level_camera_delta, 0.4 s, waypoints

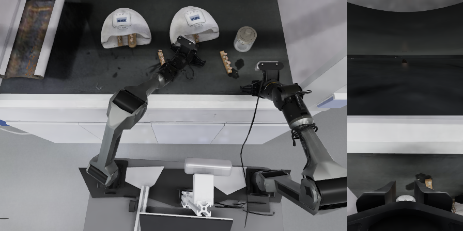R 307 755 362, -1 85 53, -100 -1 -1, 29. L 92 837 591, 51 37 78, -84 0 55, 7. Camera 852, 0 95 31, 100 0 0

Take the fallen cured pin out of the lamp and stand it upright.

R500500500500500500499 L491471487500500500495
